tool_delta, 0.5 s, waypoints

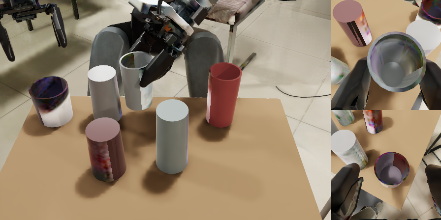R -224 317 528, 32 63 -70, -91 0 -41, 74. L -48 336 492, -64 65 -40, -52 1 85, 51. Camera 374, 0 66 76, 100 1 0

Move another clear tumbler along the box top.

R500500500500500500501 L480505519498500502460
